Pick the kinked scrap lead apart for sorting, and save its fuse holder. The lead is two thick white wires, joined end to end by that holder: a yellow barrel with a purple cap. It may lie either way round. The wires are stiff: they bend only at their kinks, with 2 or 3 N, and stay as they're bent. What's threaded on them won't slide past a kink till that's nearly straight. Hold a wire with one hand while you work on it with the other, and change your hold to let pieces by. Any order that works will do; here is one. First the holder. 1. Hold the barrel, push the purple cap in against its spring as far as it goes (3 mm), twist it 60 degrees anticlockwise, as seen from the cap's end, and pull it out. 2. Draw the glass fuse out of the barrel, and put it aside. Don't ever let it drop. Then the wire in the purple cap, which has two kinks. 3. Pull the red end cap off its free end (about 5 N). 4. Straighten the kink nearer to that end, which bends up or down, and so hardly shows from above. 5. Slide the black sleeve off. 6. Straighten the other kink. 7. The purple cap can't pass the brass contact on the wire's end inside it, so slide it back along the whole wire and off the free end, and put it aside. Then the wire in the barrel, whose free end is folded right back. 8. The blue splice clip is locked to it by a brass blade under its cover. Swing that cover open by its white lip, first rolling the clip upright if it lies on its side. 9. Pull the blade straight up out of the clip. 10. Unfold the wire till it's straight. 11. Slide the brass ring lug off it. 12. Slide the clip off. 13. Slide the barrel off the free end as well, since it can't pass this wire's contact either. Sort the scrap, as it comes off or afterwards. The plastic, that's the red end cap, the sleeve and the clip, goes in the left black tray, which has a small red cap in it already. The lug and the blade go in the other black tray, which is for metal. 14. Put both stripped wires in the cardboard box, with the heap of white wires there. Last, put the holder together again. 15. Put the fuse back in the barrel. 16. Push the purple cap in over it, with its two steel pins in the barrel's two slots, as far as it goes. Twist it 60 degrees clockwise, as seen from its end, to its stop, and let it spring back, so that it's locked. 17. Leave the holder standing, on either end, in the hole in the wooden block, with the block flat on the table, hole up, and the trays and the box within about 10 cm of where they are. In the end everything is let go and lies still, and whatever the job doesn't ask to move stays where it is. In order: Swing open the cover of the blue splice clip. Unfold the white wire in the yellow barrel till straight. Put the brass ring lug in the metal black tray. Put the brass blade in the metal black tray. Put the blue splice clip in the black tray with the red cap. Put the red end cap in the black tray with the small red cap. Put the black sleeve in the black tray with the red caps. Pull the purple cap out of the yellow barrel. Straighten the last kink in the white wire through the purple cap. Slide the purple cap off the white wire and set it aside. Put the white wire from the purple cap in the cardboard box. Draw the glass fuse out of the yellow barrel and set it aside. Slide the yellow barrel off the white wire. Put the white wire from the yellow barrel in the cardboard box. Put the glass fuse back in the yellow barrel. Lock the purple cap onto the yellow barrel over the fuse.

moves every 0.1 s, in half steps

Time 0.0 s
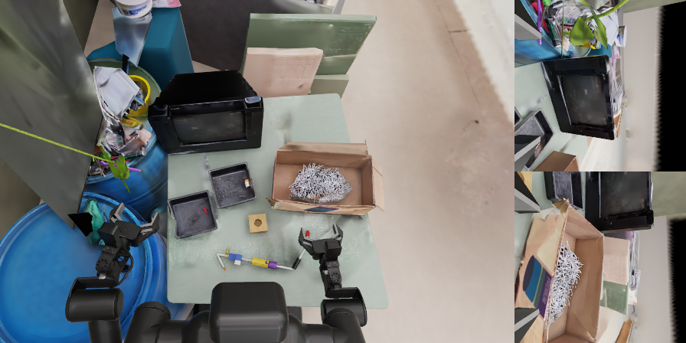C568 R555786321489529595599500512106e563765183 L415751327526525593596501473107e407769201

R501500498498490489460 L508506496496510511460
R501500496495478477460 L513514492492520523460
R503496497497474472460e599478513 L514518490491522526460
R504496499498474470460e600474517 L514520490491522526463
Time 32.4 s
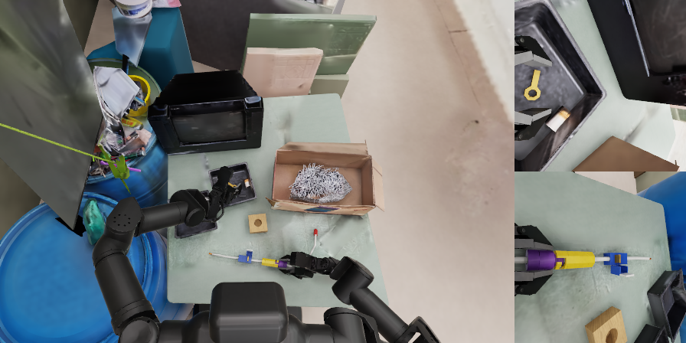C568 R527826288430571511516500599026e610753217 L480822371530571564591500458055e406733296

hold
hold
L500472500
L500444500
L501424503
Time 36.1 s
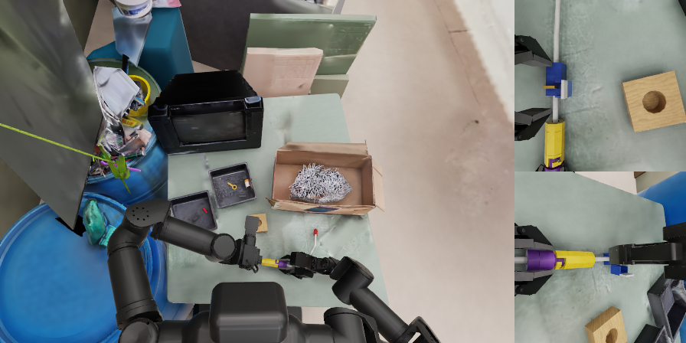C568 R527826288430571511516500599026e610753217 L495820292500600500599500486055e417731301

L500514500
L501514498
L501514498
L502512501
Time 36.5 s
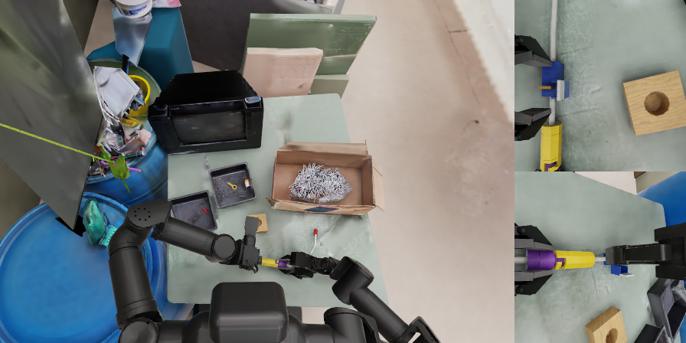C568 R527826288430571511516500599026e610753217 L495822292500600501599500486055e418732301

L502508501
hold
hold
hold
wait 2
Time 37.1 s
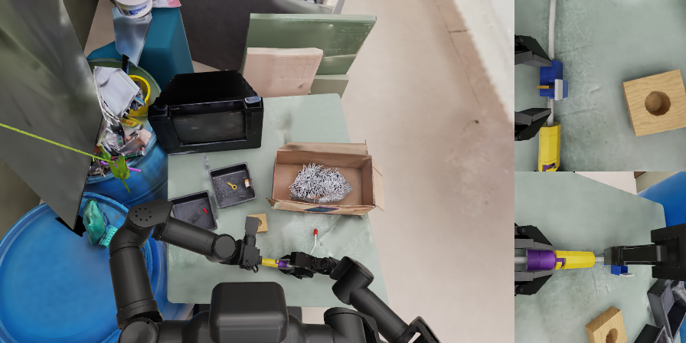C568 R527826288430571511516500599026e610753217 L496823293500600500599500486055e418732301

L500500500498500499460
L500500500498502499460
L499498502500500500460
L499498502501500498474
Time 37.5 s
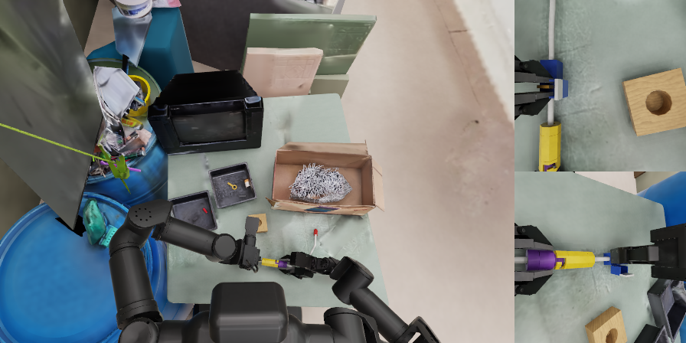C568 R527826288430571511516500599026e610753217 L496823292500600500599500486008e418732301

L499498502500500500487
hold
hold
hold
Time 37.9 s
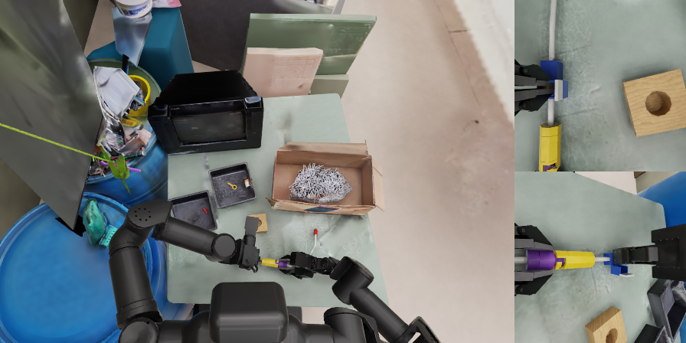C568 R527826288430571511516500599026e610753217 L495823292500600500599500486004e418732301

L500482500
L500462500
L502452501
L501454503
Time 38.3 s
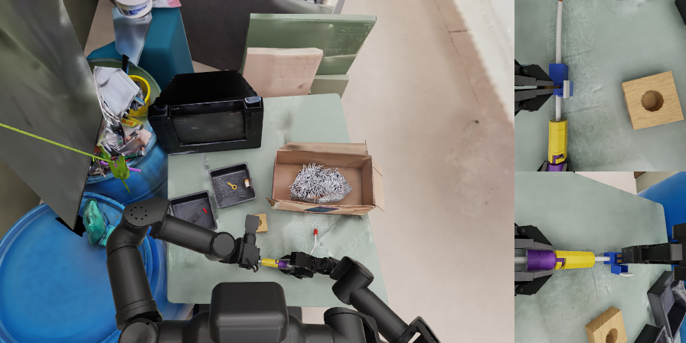C568 R527826288430571511516500599026e610753217 L495816292500600500599500485004e417729302

L501454503
L501452503e497460509
L502470501e501468509
L501490503
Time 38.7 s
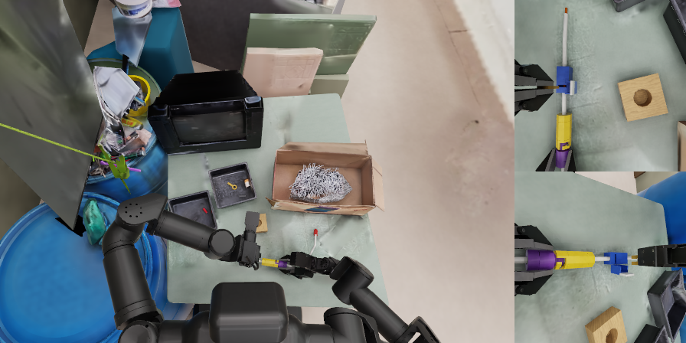C568 R527826288430571511516500599026e610753217 L496809293500600500599500486004e416723303

L499502497
hold
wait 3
L493498525510508495496
L486496552520516492496
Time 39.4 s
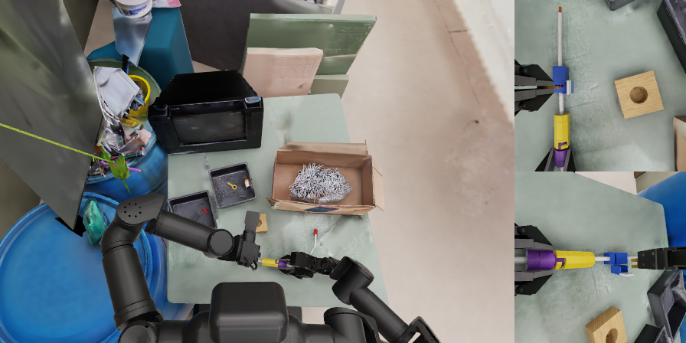C568 R527826288430571511516500599026e610753217 L495809296503600505598498481004e415722303

L479494569523516493497
L478494571523516493497
L478494571522516493497
L479494569522516493497
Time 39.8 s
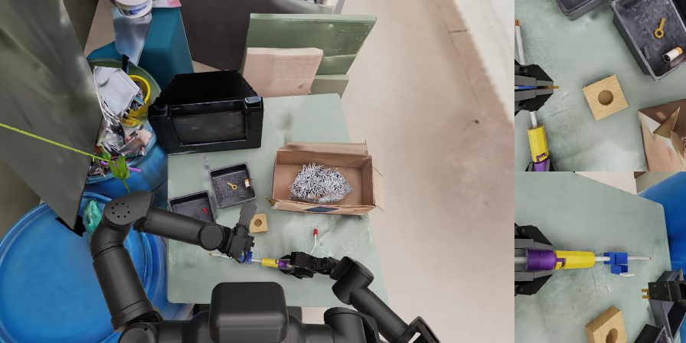C568 R527826288430571511516500599026e610753217 L492808309511597520595496468004e409717301

L478492571523514493497
L479492569523514493497
L479494569521514494497
L479494569521512494497
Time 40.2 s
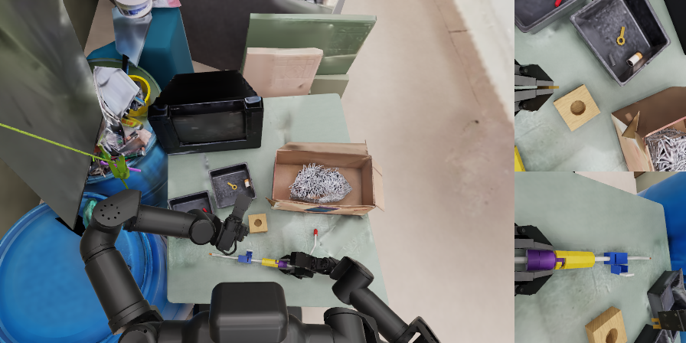C568 R527826288430571511516500599026e610753217 L489806323519592533590497457004e404713299

L478492571521510494497
L477494568519508494497
L478494571519506494497
L479494569519504494497
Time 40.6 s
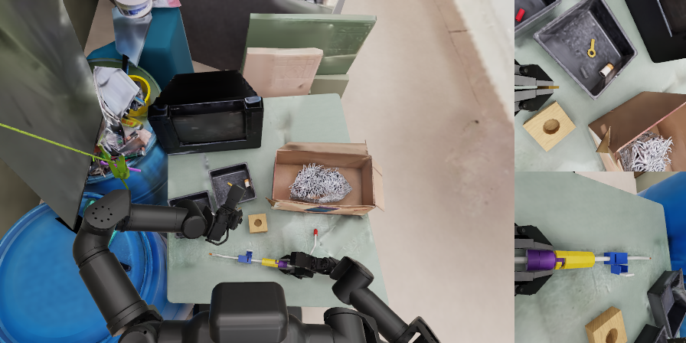C568 R527826288430571511516500599026e610753217 L486805337527586544587499450004e400712297

L479492569517502493496
L479494569517498493497
L480492571517494493497
L480496565513492494497
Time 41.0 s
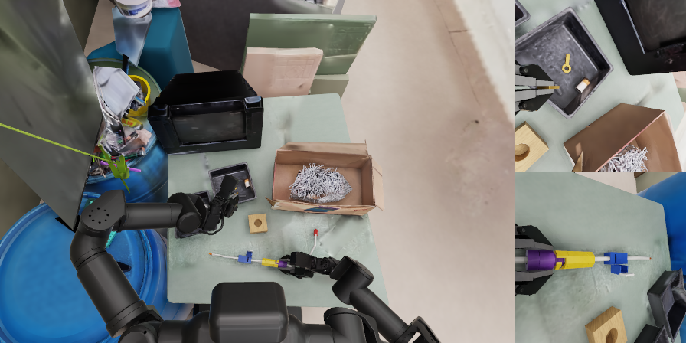C568 R527826288430571511516500599026e610753217 L482803351530578554587500451004e398713296

L479496567513490494496
L481494568513490494496
L486514561511492493496
L490532554511494493496
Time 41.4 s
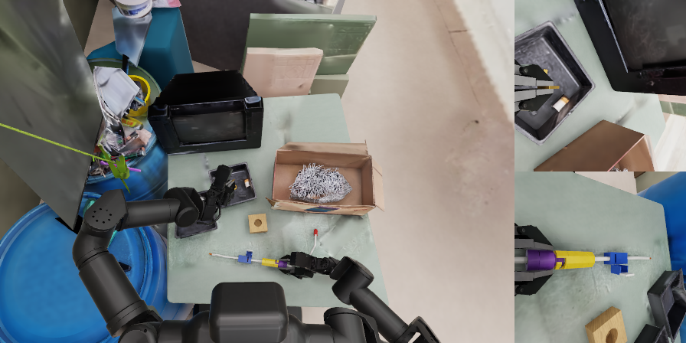C568 R527826288430571511516500599026e610753217 L479804364531572563590500456004e399716296

L493550527505496498497
L496552507
L498546499
L498526499
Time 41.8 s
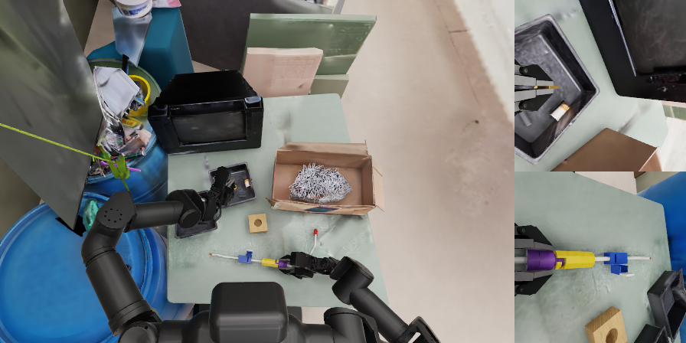C568 R527826288430571511516500599026e610753217 L479813366530571564590500457004e402721297

L498522499
L499520502
L498524499
L500520500
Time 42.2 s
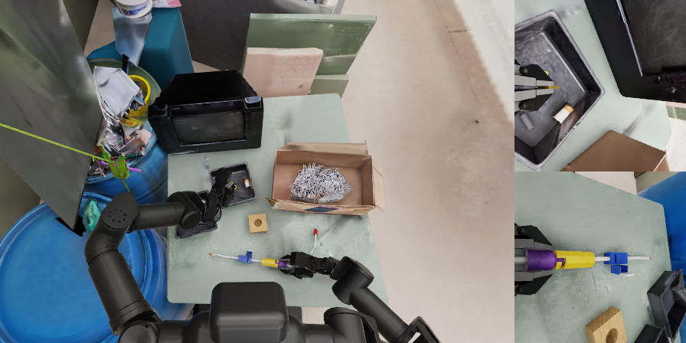C568 R527826288430571511516500599026e610753217 L479816366530571564590500457004e404724297

L500516500
L500514500
L498514499
L498514499
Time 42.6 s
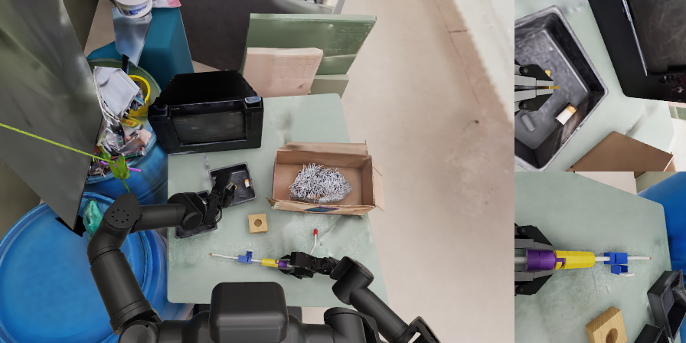C568 R527826288430571511516500599026e610753217 L479819366530571564590500457004e405725298

L500512500
L500506500
hold
hold
hold
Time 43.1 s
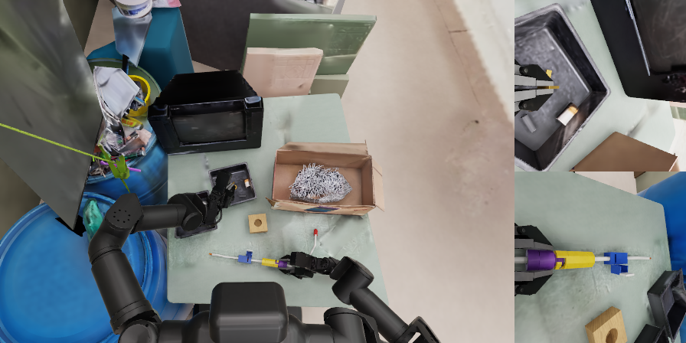C568 R527826288430571511516500599026e610753217 L479820366530571564590500457004e405726298

L499500502500500500539
L498500499500498500539
L498500499500498500530
L500500500500500500511
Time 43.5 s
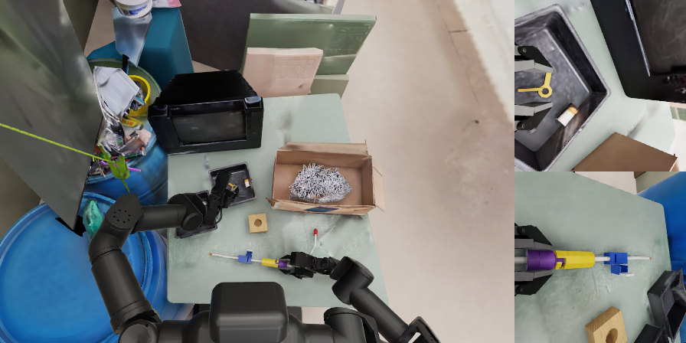C568 R527826288430571511516500599026e610753217 L479820366530571564591500458040e405726298

hold
hold
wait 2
L500472500
L500442500
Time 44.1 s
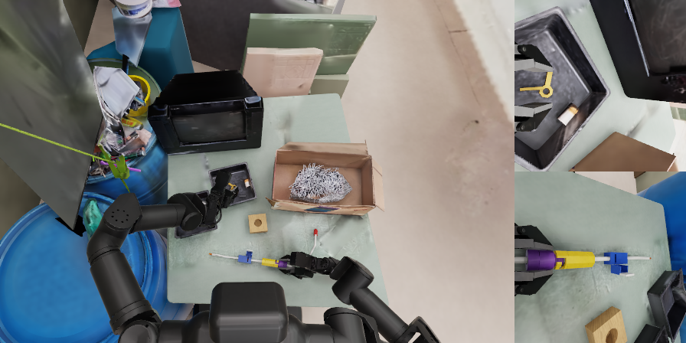C568 R527826288430571511516500599026e610753217 L478817365530571564591500458041e404724297

L504422499
L506422496
L510442470495506502500
L515462450490508505500
